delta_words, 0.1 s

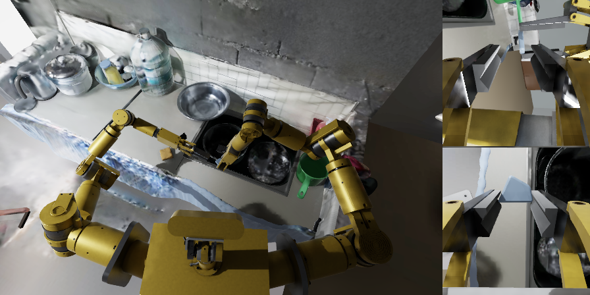R 12 962 535, -23 95 23, 39 -13 91, 35. L -56 961 560, 90 29 -33, 20 -94 -29, 36. Camera 1330, 1 84 54, 100 -1 0

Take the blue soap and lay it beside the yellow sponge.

R left 2 up 1 near 2 tipaway 0 close 4 L right 5 up 6 near 3 tipnear 2 tipleft 1 open 1
